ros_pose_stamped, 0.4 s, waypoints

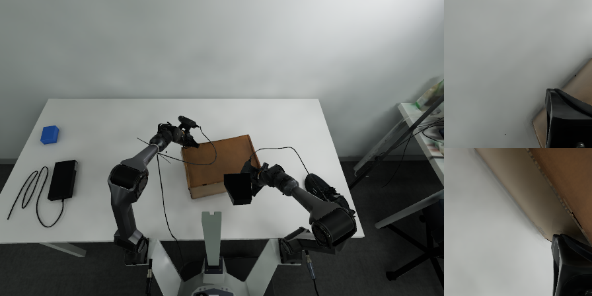R 253 -170 104, 35 14 -93, 86 -44 26, 0. L 444 114 116, 42 -25 -87, -51 -86 0, 0. Camera -191 -11 1037, 55 -2 -84, 0 -100 2
right_pose: {position: {x: 0.2527, y: -0.1701, z: 0.1037}, orientation: {x: 0.827, y: 0.529, z: 0.188, w: 0.038}}
right_gripper: {position: 0.0000}
left_pose: {position: {x: 0.4439, y: 0.1136, z: 0.1165}, orientation: {x: 0.933, y: -0.257, z: 0.243, w: 0.069}}
left_gripper: {position: 0.0000}

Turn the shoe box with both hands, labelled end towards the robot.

right_pose: {position: {x: 0.2962, y: -0.1863, z: 0.1085}, orientation: {x: 0.829, y: 0.523, z: 0.197, w: 0.034}}
left_pose: {position: {x: 0.3796, y: 0.1325, z: 0.1063}, orientation: {x: 0.939, y: -0.243, z: 0.236, w: 0.068}}
